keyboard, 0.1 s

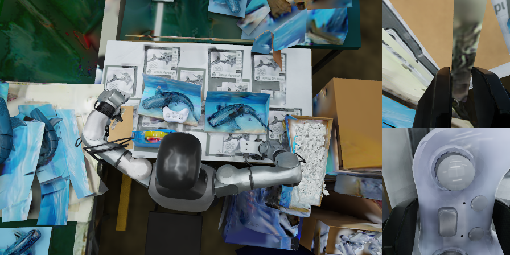R 276 1090 107, -16 99 5, 15 -3 99, 52. L -314 999 230, -8 98 -19, 87 -2 -49, 15. Camera 1111, 0 98 19, 100 0 0

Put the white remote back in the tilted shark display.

R> x8 L> a2 f14 s3 q1 x6
